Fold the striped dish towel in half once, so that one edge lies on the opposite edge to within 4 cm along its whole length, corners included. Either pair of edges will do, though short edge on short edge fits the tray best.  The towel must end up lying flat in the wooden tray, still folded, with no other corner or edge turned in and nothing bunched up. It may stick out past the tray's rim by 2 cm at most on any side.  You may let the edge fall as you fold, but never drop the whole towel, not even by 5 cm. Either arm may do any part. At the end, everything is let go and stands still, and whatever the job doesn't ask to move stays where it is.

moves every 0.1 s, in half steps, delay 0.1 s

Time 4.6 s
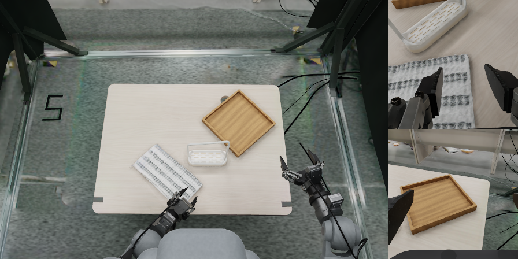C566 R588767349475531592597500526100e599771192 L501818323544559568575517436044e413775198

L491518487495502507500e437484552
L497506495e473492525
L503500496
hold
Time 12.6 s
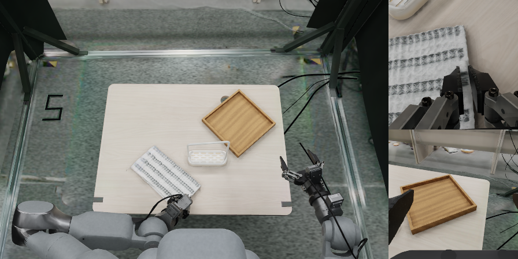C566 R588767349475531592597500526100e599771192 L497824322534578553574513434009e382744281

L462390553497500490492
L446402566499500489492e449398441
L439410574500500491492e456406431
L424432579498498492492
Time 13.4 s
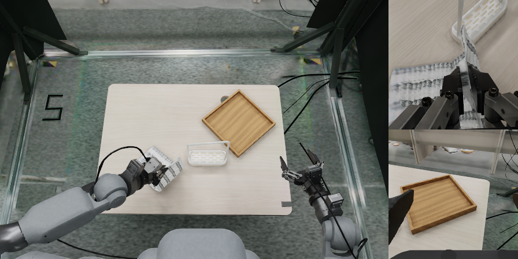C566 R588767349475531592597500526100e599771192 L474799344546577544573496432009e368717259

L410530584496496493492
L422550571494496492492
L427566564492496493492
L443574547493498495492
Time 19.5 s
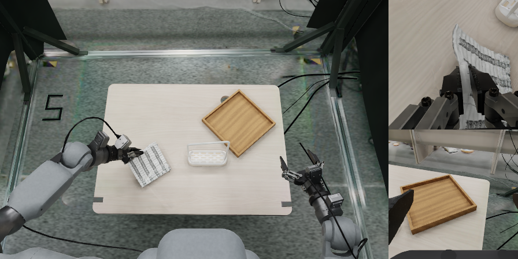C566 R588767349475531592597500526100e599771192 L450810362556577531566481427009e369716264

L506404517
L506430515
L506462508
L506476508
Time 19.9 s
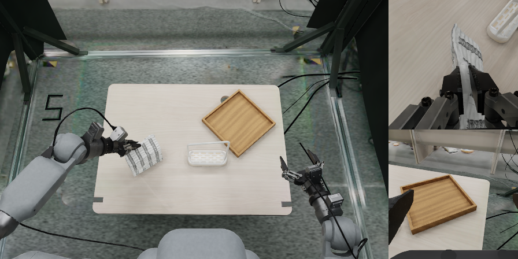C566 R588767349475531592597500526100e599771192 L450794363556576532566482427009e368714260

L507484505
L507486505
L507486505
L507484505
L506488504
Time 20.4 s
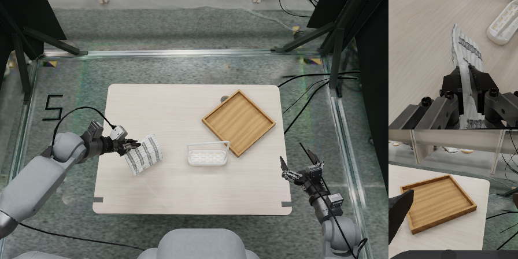C566 R588767349475531592597500526100e599771192 L450793364557576532566482427009e368713260

L504494503
L502498499
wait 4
L506498508
L515496517
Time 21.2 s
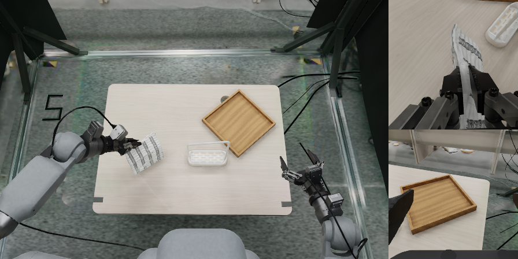C566 R588767349475531592597500526100e599771192 L451791364557575533565482427009e368713261

L533492535499500503492
L545488549
L566482567
L575480581
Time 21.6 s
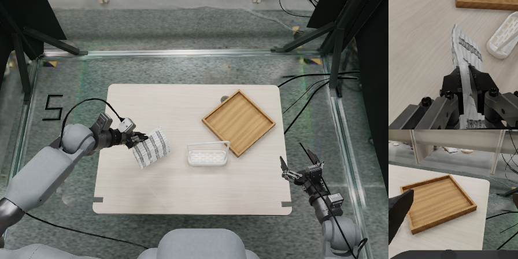C566 R588767349475531592597500526100e599771192 L459790371556576532566482427009e371714270

L586478589e549476610
L587478590503500501492e558466609
L587488586
L591492581
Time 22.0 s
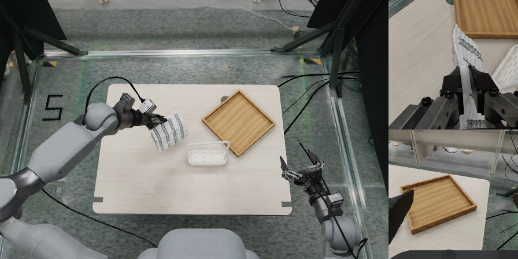C566 R588767349475531592597500526100e599771192 L477785388557575533565483426009e381711290

L599496575
L603496573501498502492e589470589
L605502565e597464583
L603504562
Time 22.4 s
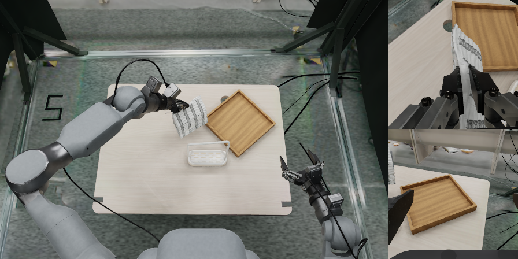C566 R588767349475531592597500526100e599771192 L499783402557575533566482427009e397709309

L603506548
L605508534
L607508508501500502492e586478541
L608506492e580468533
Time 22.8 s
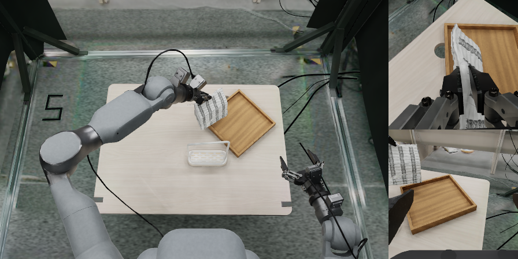C566 R588767349475531592597500526100e599771192 L521784410556576534566483427009e415707321

L603508469
L602508457
L596516451
L591526454500502500492e557496516
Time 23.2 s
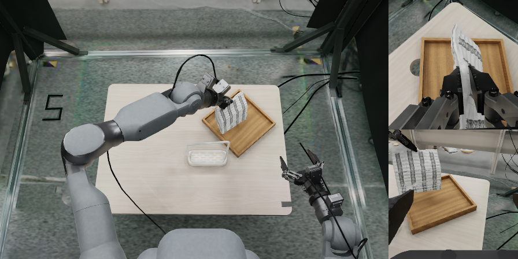C566 R588767349475531592597500526100e599771192 L541785405555576535567485427009e428704326

L560546472e551502512
L533560485
L498578510
L482590523
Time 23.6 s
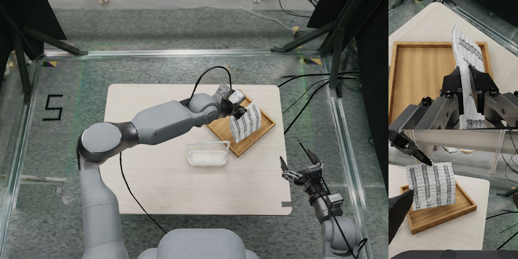C566 R588767349475531592597500526100e599771192 L553792400556575534566485426009e436706328

L467594533
L462590535
L460582536496498500492
L459578539495498498492
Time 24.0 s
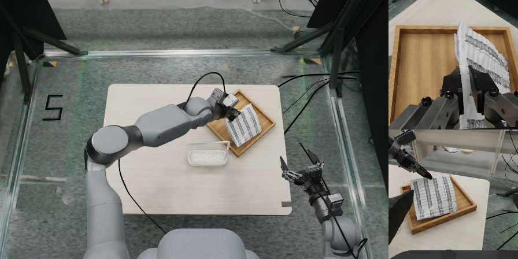C566 R588767349475531592597500526100e599771192 L549807405556575534566485426009e439714329

L461566538496498497492
L462560535496498497492
L472546528
L476538523498498501492
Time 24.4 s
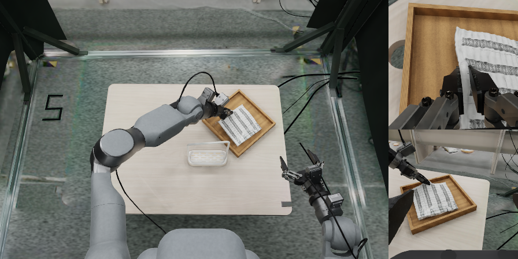C566 R588767349475531592597500526100e599771192 L542820412558575532565480427009e441722328

L487524514e505526497
L490518507e501522497
L496508502497500499522
L496506502498500501522
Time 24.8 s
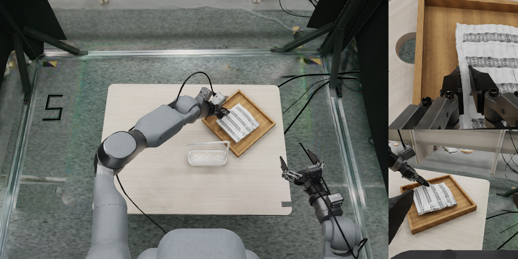C566 R588767349475531592597500526100e599771192 L540824414558575531566479428010e442727328

L497504504500500500518
L501504497500500500506
L499504498
hold
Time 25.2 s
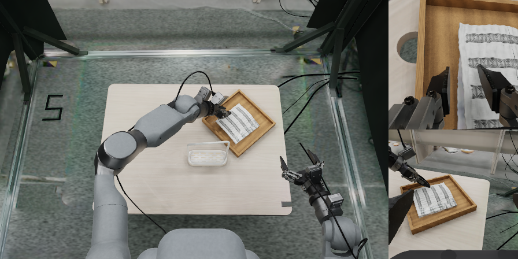C566 R588767349475531592597500526100e599771192 L540824415558575531566479428030e443727328

hold
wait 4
L497490499
L497480499
L496452497502500499510
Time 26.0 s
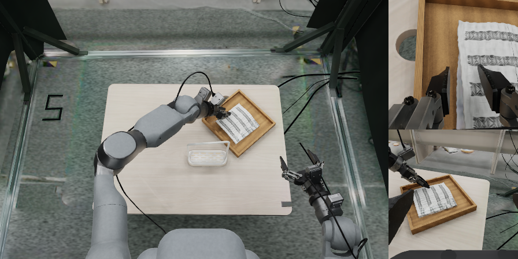C566 R588767349475531592597500526100e599771192 L539824414558575531566479428030e442727328

L495430494502500499510
L494412485500500500524
L497402477500500500519
L500404473502502499530
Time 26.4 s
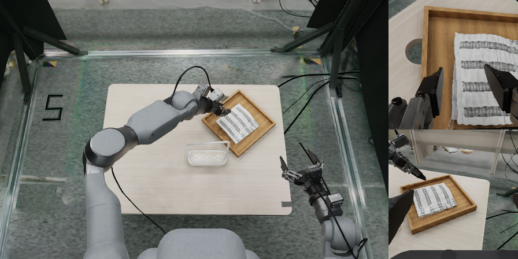C566 R588767349475531592597500526100e599771192 L537811412557576531567479429048e435719328

L499410471502502499521
L500436478501502497520
L502454486501502497510
L500480491500500500505e499474498
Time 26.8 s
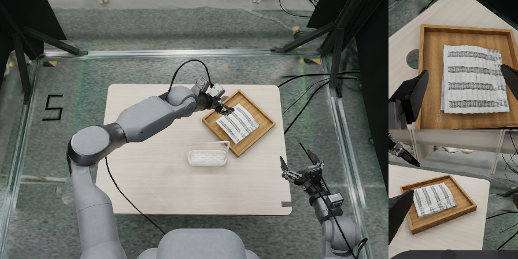C566 R588767349475531592597500526100e599771192 L536797408558575531566479428077e428710326

L501490497e504480500
hold
hold
hold
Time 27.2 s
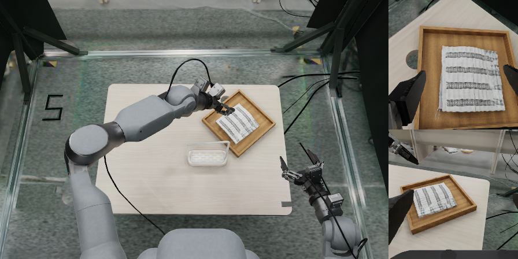C566 R588767349475531592597500526100e599771192 L536795407558575531566479428080e427707326

hold
hold
hold
hold
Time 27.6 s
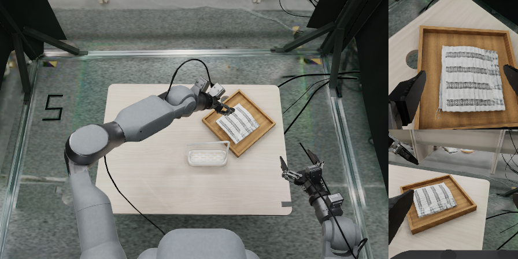C566 R588767349475531592597500526100e599771192 L536795407558575531566479428080e428707326

hold
hold
hold
hold
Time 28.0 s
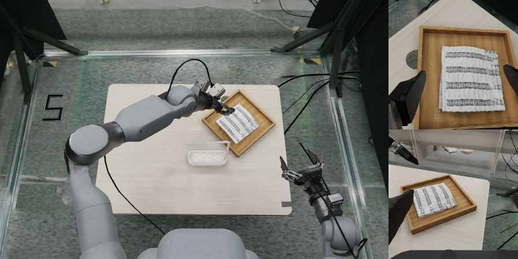C566 R588767349475531592597500526100e599771192 L536795407558575532566479428080e428707326

hold
hold
hold
hold
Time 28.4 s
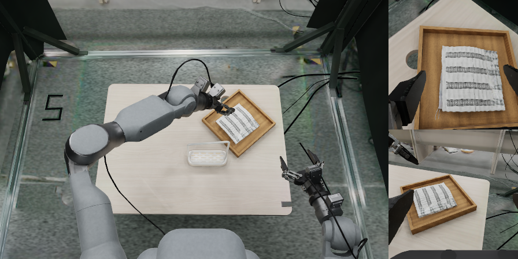C566 R588767349475531592597500526100e599771192 L536795407558575532566479428080e428707326

done
